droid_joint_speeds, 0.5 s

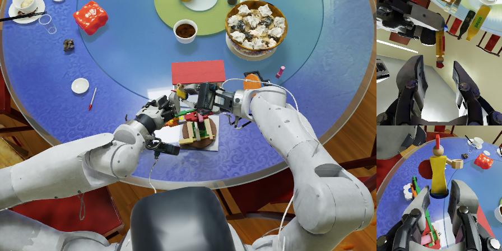R joints -113 84 97 -102 14 -38 -52, 451 -2 353, 24 95 -21, 94 -18 27, 26. L joints -53 -38 19 -130 100 -42 -7, 417 36 403, 78 -49 -40, 30 84 -45, 37. Camera 58 -22 1139, 36 1 -93, 1 -100 -1

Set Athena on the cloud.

[0.00, 0.00, 0.00, 0.00, 0.00, 0.00, 0.00, 1.00, 0.04, -0.13, 0.08, 0.09, 0.03, 0.10, -0.06, 0.71]
